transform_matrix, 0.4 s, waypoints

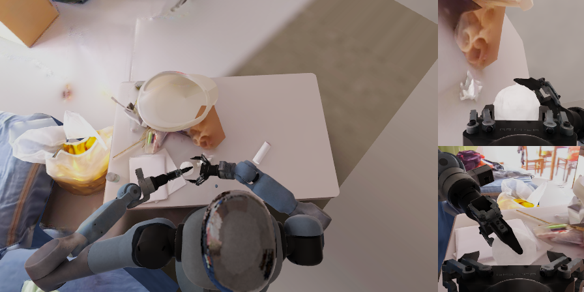R 304 180 140, 15 90 -42, 99 -17 0, 103. L 310 171 136, 45 -85 -28, -13 -38 92, 61. Camera 43 33 1218, 33 -1 -94, -1 -100 0
right matrix: 0.075 0.986 0.152 0.304 0.409 -0.170 0.897 0.180 0.910 -0.005 -0.416 0.140; gripper: 0.103
left matrix: 0.883 -0.134 0.450 0.310 0.374 -0.378 -0.847 0.171 0.284 0.916 -0.284 0.136; gripper: 0.061

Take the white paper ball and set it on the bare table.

right matrix: 0.073 0.985 0.154 0.307 0.406 -0.170 0.898 0.193 0.911 -0.003 -0.413 0.135
left gripper: 0.020
